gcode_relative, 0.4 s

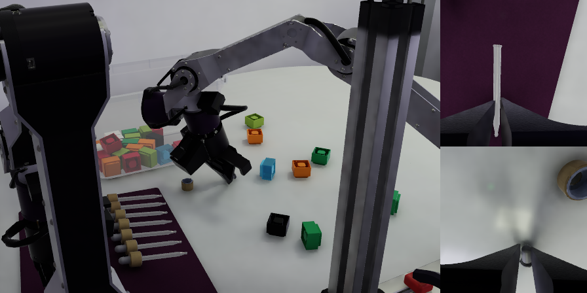R 398 -59 14, 16 -38 -91, 97 24 7, 10. L 212 292 15, 0 -1 -100, -100 -1 0, 5. Camera -355 355 518, 79 -42 -46, -47 -88 0

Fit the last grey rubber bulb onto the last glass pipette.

T1 G91 G1 X0.4 Y-0.1 Z7.7 A0.0 B0.0 C-0.3 S0.0
T2 G91 G1 X0.0 Y0.0 Z0.0 A0.0 B-0.1 C0.0 S0.0
